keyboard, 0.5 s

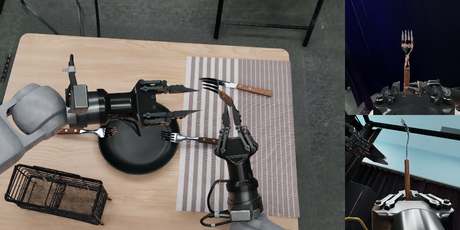R 119 783 399, -17 -51 84, 94 -33 -1, 10. L 43 735 377, 97 17 16, 12 23 -97, 39. Camera 1030, 0 90 43, 100 0 0

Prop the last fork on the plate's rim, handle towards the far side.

R> x10 L> d14 f2 w2
